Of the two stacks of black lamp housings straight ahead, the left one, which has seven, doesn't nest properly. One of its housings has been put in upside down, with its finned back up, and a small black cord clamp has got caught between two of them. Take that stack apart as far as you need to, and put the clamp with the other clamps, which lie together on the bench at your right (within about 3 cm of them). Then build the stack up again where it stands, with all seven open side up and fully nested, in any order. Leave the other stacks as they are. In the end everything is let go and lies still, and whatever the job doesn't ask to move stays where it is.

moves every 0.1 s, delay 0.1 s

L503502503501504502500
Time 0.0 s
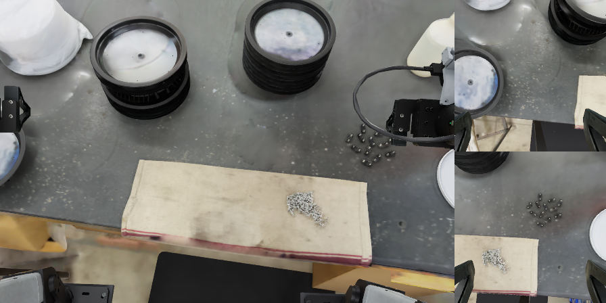C565 R586633323499588547600503496098 L414632329500588548600502498098

L507504506501508505500
L511506510503514509491
L514506512504519512491
L514506512504521514490
L514504511505522515494
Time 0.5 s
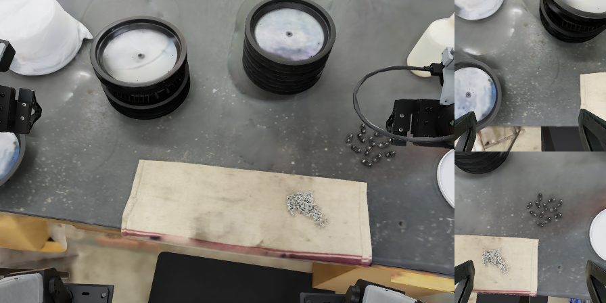C565 R586633323499588547600503496098 L418636333501587548598508484089

L515503510505523515492
L515503510505523515494
L515502511506524515492
L514503511506524516494
L515504511506524516491
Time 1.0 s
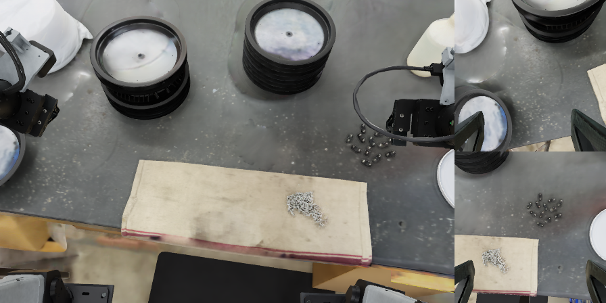C565 R586633323499588547600503496098 L425641339502585552587524457075

L515504511506524516494
L515504511505524515492
L515504511505524515494
L516505513505524516491
L516508513504524516494
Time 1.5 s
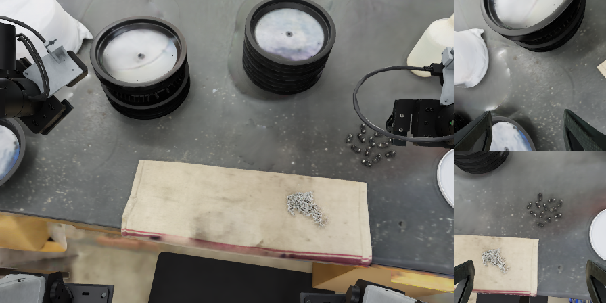C565 R586633323499588547600503496098 L432644344505582558565541436061

L516510514503524516492
L516511514503524516494
L517510515504524516492
L517510514504524515494
L517510514504524515491
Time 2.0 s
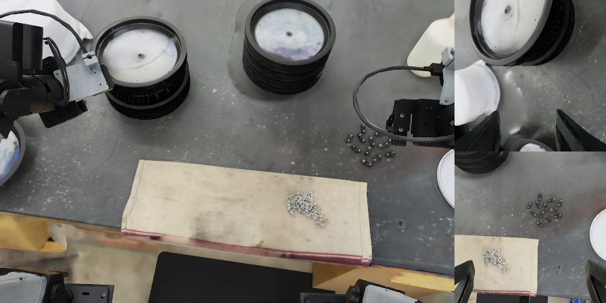C565 R586633323499588547600503496098 L439648350509580560536554424048

L517510514503524516494
L518511514503525516492
L518510514504525515494
L517511515504523514492
L517512513503521512494
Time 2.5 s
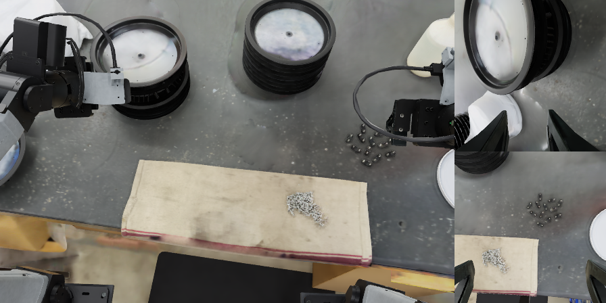C565 R586633323499588547600503496098 L445652356512578561503561421035

L515512511502518510500
L512511509501513506500
L510509507501509503500
L509509506501506501500
L508509505500505500500
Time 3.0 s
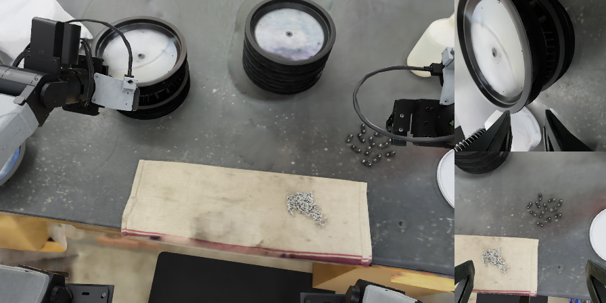C565 R586633323499588547600503496098 L448657360513578561484562423031

L508509505500504500500
L508508505500504500500
L508508505500503500500
L507505503500503499500
L507504501
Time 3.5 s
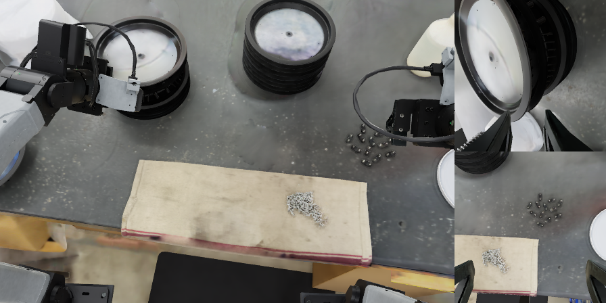C565 R586633323499588547600503496098 L448660362513578561482562424031

L506501501
L506500501
L506500501
L506500501
L505501501
L504501500
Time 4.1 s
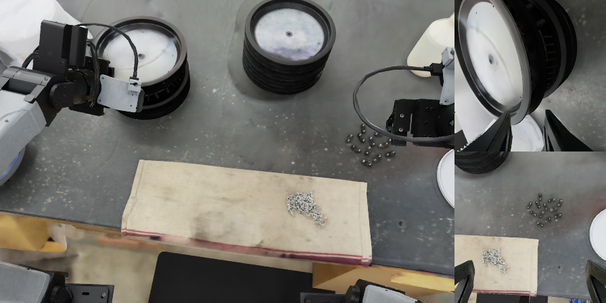C565 R586633323499588547600503496098 L449660362514578561482562424031

L502500500
hold
hold
hold
L503508507
L507515515499501501500
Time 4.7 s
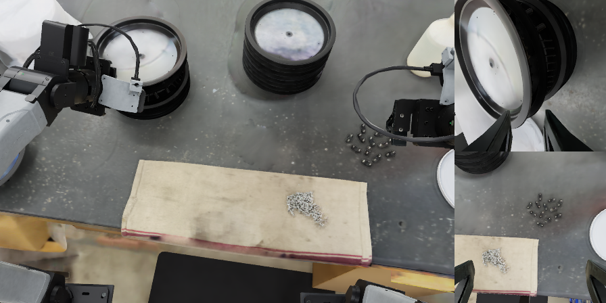C565 R586633323499588547600503496098 L450660362516578561481563425031

L506520515
L504517513
L502506511
L501503508
L501502506
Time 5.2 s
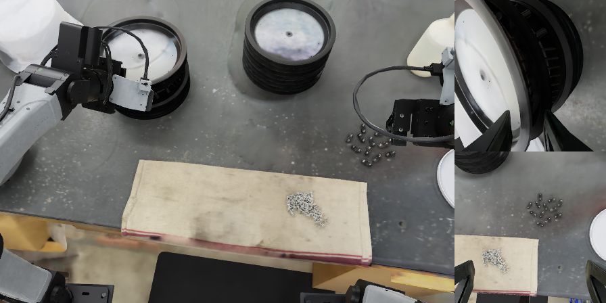C565 R586633323499588547600503496098 L452668367516579559480561423031

L500501504
L500499503
L500498503
L500497502501499500469
L500497502501499500469
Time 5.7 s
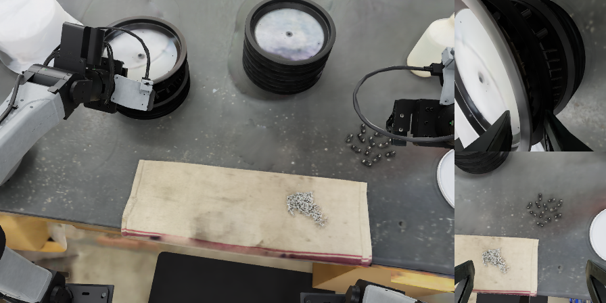C565 R586633323499588547600503496098 L453669368516579559480561423021

L500497502501499500490
L499496502501499500491
L499496502501499500491
L499490502
L499485502
L499476503
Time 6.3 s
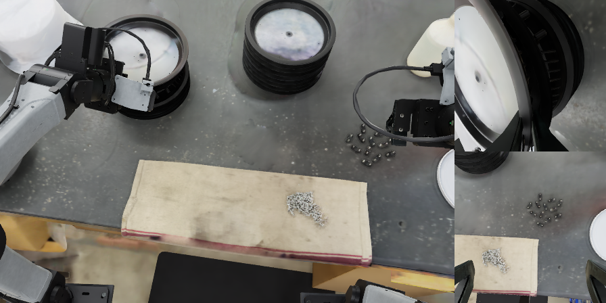C565 R586633323499588547600503496098 L453669368516580558479560423010

L499469504
L500459507505499499491
L501451509506499498491
L501457510507499498491
L501468510507499498491
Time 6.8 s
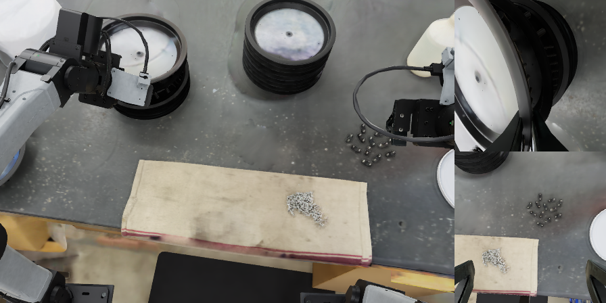C565 R586633323499588547600503496098 L453663366515582555478557420010

L500479507506499499491
L500483505505499499491
L500482505505499499491
L500482505505499499491
L500483505505499499491
L499486504504499499491
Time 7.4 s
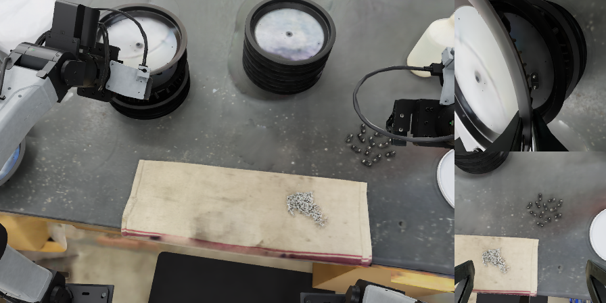C565 R586633323499588547600503496098 L453659368515581557479559422010

L499491501
L499493501
L499494500
L499494500
L499494500
L499494500
L499494500
L499495500
L500495500
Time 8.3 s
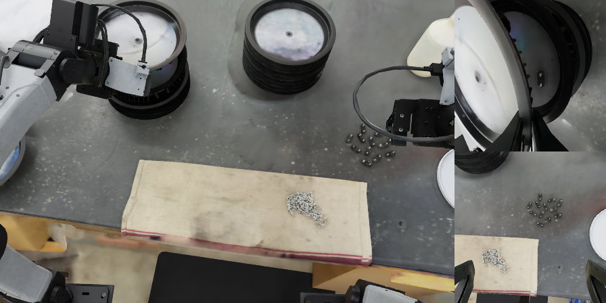C565 R586633323499588547600503496098 L453657369515580558480560423010

L500497500
hold
hold
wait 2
R492502503501496498500 L494504486500498500491
R485504506503492496500 L488507473500496499491
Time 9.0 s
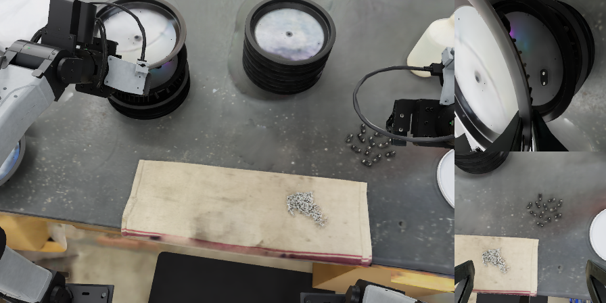C565 R586633323499588547600503496098 L453656369516579560480562424010

R486504505503493496500 L488509472499497500491
R483502503503491495493 L486517467496496500491
R480500504505489494493 L483525465495495501491
R476501505506486493500 L478531458494493501491
R483501502505490494500 L482525470495494501491
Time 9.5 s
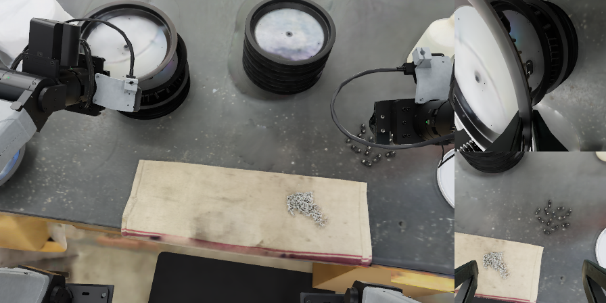C565 R579636327497587549600499509092 L449654357515576563484565426010

R484501502505490493495 L482522471496494500491
R481501505505489493495 L481525467496494500491
R476502506506487492500 L479529458494494501491
R484501503504490494500 L484525470495495501491
R484501502504490494495 L483525470494495501491
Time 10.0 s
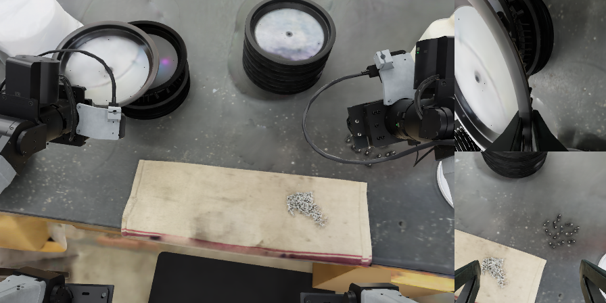C565 R570638331495585553597491524088 L442655344512574566490567426010

R482500505506489493495 L481529465493494501491
R476502506506486492500 L479532458493493501491
R484501503505490494500 L484527469494495501491
R484501504505490493495 L484529470494495500491
R481502505506489493495 L483535467493494500491
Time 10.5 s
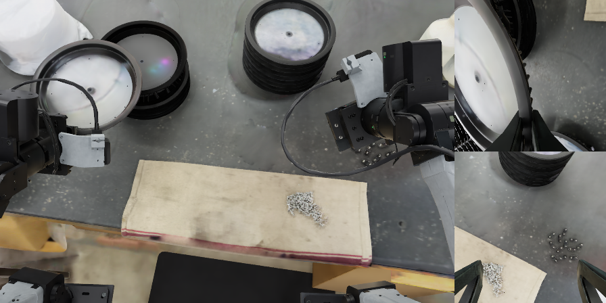C565 R562640334493583556591483537082 L436657332509573568495568427010

R476503506506486492500 L481540460492494500491
R484502503504490494500 L486534471492495501491
R484503505504490493495 L489540477492496501491
R481505508504488493495 L490549478492497500491
R475508509504486492500 L488558474492496500491
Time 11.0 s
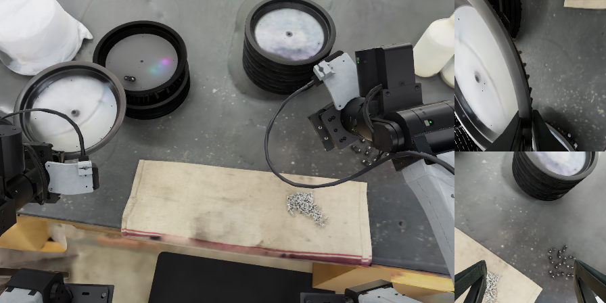C565 R554641336490579560583474549076 L430663321505573569500569427010

R483508506502490493500 L492546481492498500491
R483508505503490493495 L498546489493500500491
R480506507504488493495 L500553493493501500491
R475508509504486492500 L500564490491502500491
R482508506503489493500 L500554489490502500491
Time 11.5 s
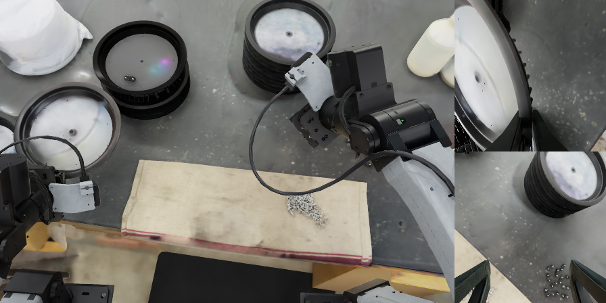C565 R546643340486577562572465560070 L427676317502572570503570428010

R481509506503488492495 L501552490491502500491
R477508508505487491495 L502554493493502500491
R474509509504486491500 L501558490492502500491
R470512509504483490495 L501558487490502501491
R466512512506481489495 L501554487490502501491
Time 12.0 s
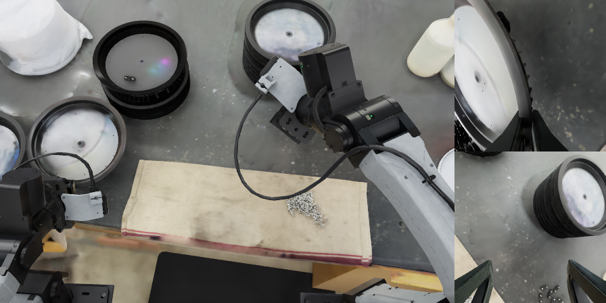C565 R536646344482575563558456569065 L427690318502571571504571429010

R461512513507478488493 L501543487490502501491
R460513512507477487495 L501535485489502501491
R460512513508476487493 L501527486491502501491
R458507514509476487495 L501524488492502501491
R457504515509476488493 L501524488492502501491
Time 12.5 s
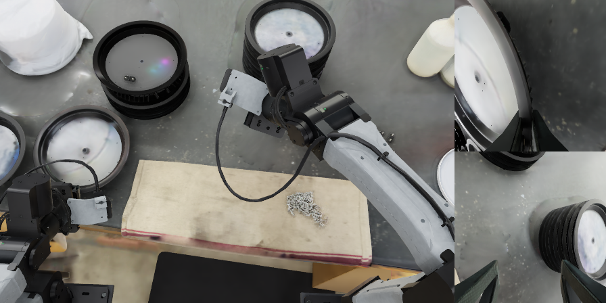C565 R522654349475574562530445578054 L427696317502572569504569428010

R454499516510475489495 L501524487492502501491
R454496517511475490493 L501519489493502500491
R453496516511474491495 L501512493495501500491
R451497515510474491493 L501506496
R450498515510473491495 L501503498
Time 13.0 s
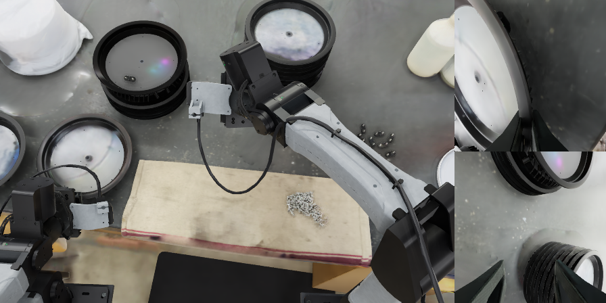C565 R506659356469574560497436577043 L427701315502576565502565424010

R449498515510473491493 L501502498
R451498514510473492495 L500502499
R464495509508480495500
R467496507507482496495
R468495508507484497495
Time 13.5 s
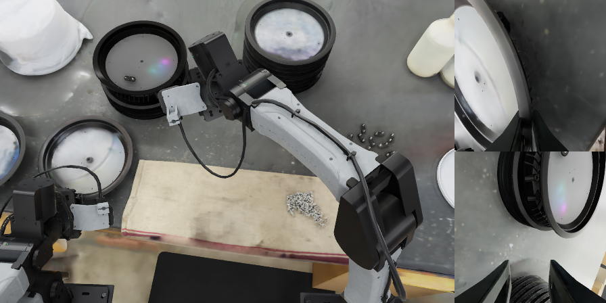C565 R492663362462574556468433567034 L427702314503576564502564423010

R467497509506485497500
R472500506505487497500
R477501505503491499500
R482500504502493500500
R484499504502495501500
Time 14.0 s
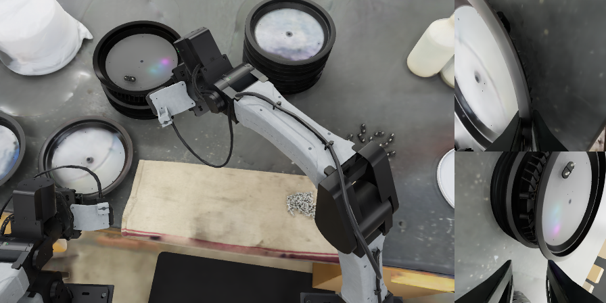C565 R485666366459574554456432559031 L427702314503577564502564423010

R485499503502496502500
R484498503502497502500
R484498504502497502500
R484499504502497502500
R486496504502497502500
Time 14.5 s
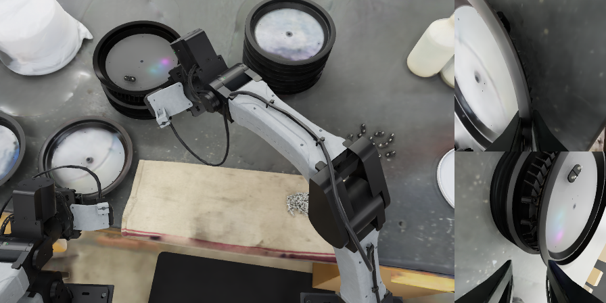C565 R483669367459574553454433558031 L427702314502577564503564423010

R487493503502497503500
R488490502502497503500
R488490501502498503500
R488490501502498503500
R489491501502498503500
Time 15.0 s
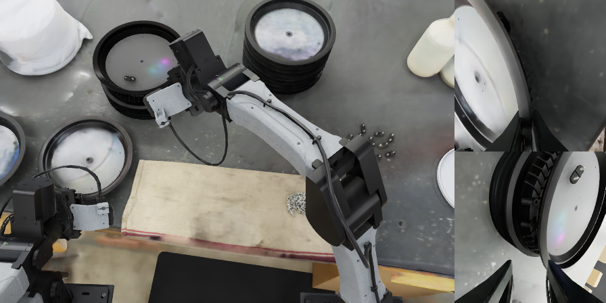C565 R482670368459574553453433557031 L427702314502577564503564423010

R491493500501498502500
R494497500
R497499500
R499502499
R500502499
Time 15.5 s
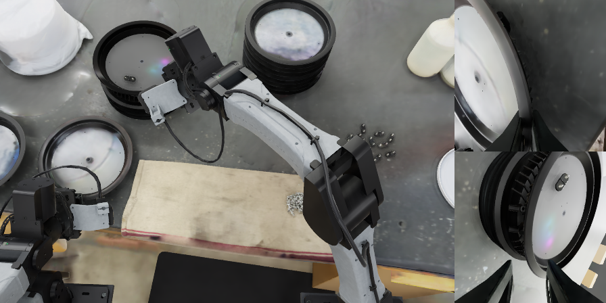C565 R479667369456572554454431555031 L427702314502577564503564423010

hold
hold
hold
R495511501499499500500 L500499500500500500525
R489521502498499499500 L500499500500500500525
R486523506 L500494494500500500526
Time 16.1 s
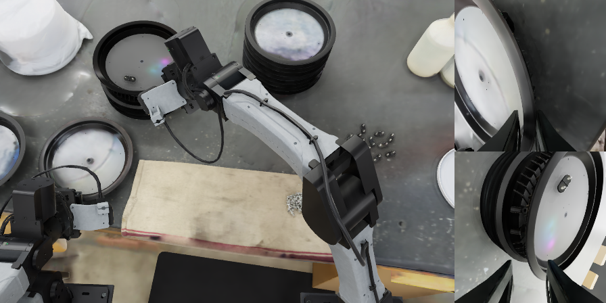C565 R479669369456573553453431556031 L427702315503576565503565424025

R487518509 L500488488500500500510
R490508510 L500475485501500500506
R492505510 L500462486
R495504508 L501465493503500500500
R497501506 L500463505505503498500
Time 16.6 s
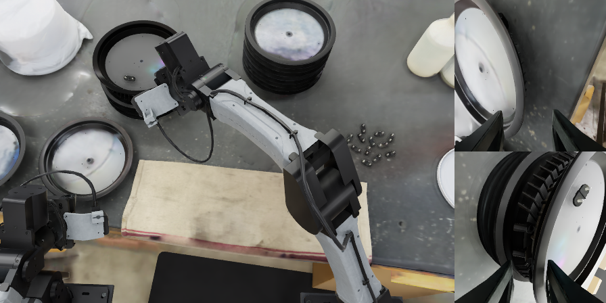C565 R474676372457574551452433556031 L426696308502577563502563423044

R498499504 L498462511505505496500
R498499504 L500463512505507496500
R499500502 L504469519507513493492
R501501501 L505474526509517491492
L506481521507516492500
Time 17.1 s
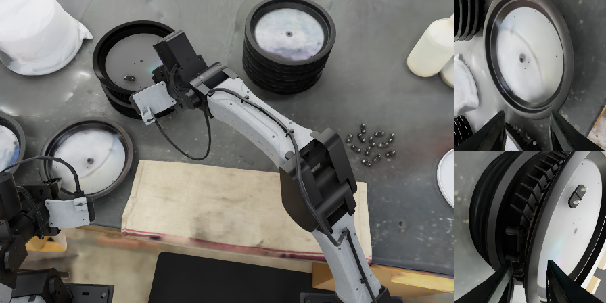C565 R473676373456573552452432556031 L423682314507570571505571429038

R501501501499501501469 L510481524508519491500
R501501501499501500469 L508477530512520490500
R502502500499501500491 L507481524509516491500
R502501501500500500491 L508484524509517490500
R501502501500500500491 L505484531512518489500
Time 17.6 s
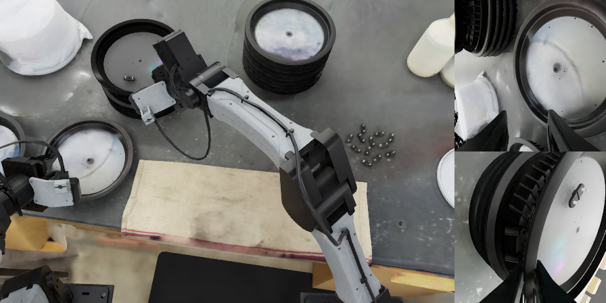C565 R473676373456573552453432556010 L422677325526561575501577437037

R501502500 L504484525510515491500
R501495500 L505490524508516489500
R502489500 L502488530512517489500
R501488501 L501489526510513491500
R500479502 L502493525509514489505
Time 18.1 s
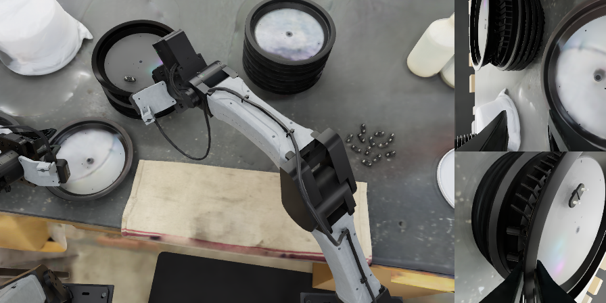C565 R473676372457575551452433557010 L420675339544547577501585448037

R499470503 L500492530511515489505
R498468504502500502491 L499495526508513490500
R497471506504500504491 L503497522506512490505
R495474507506500505491 L504495522506511491505
R496475507506500505491 L504497523505510491500
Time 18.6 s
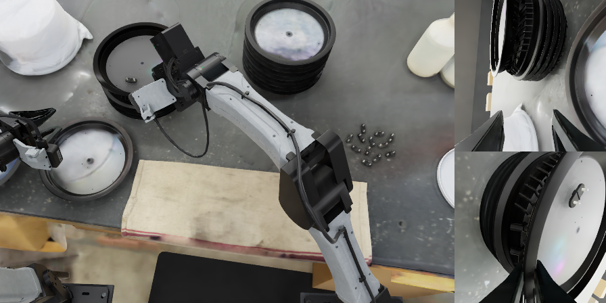C565 R474674371459578548450437560010 L418674350558532575502591459044

R496475507505500505491 L505499519502509490500
R496475507505500505491 L505499511500507491500
R496475507506500505491 L509499508498505493500
R497477506505500504491 L512500508498504495500
R499481504504500503491 L513501509498503496500
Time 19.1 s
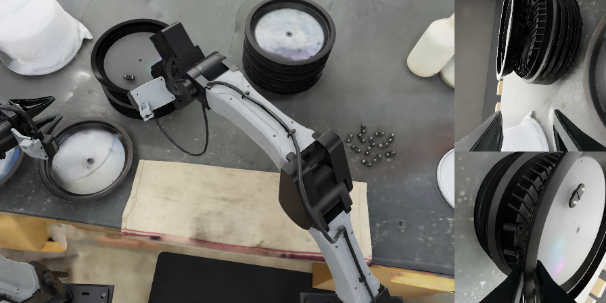C565 R473673372458576549451435559010 L418674356565524572504594465045

R499483502503500502491 L512503509497502496500
R500488500 L510504509496501496500
R500489500 L509506509495501496500
R501492500 L508507509495500496500
R501492500 L505505508496500497500
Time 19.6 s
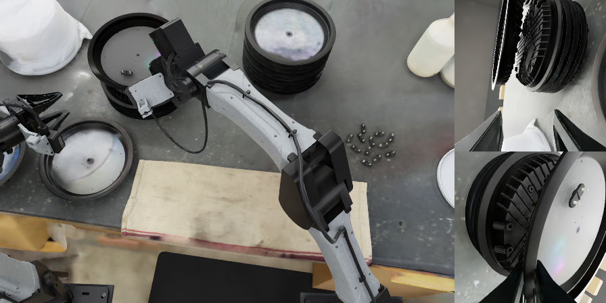C565 R473670373457575550452434557010 L421673359567522571505594466045

R501492500 L503505506495499497500
R501493500 L502504504495499498500
R501494499 L503504504496500498500
R501495499 L503503504496500498500
R501494499 L503503504497500498500
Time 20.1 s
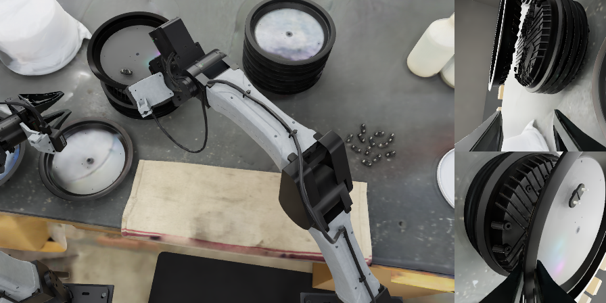C565 R473670373456574551452433557010 L422674359567522571506594465045

R501495499 L502503503497500498500
R501496500 L501504502
L500502501
hold
hold
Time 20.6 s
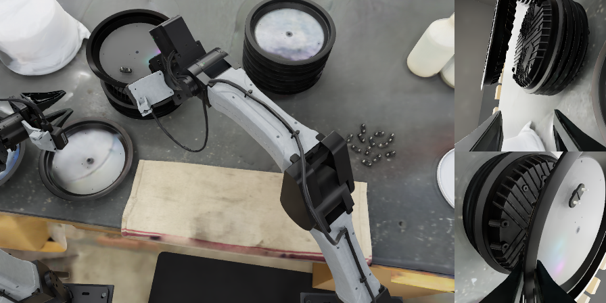C565 R473668373456574551452433556010 L422674360567523570507593463045

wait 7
R511503490
R521505479499501500491
R521506478
R523507476
R526514474498502499491
